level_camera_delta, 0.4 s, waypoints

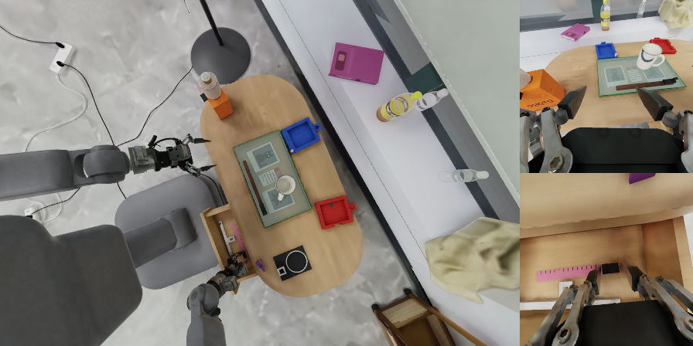R -75 924 -351, 40 90 16, 39 -1 -92, 45. L -169 648 113, 78 58 21, 25 2 -97, 88. Camera 841, 0 100 6, 100 0 0

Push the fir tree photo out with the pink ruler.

R498504501500500501501
